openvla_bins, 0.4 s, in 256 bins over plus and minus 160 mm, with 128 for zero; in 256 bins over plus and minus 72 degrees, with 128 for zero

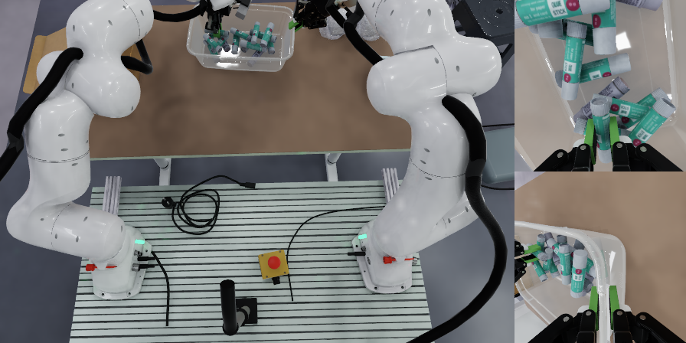R 121 -471 1136, -64 22 74, 77 27 58, 15. L -133 -471 1175, 0 34 94, -24 91 -33, 18. Camera 1006, 0 -34 -94

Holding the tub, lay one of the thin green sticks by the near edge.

128 128 128 128 128 128 0 128 123 93 131 131 131 0
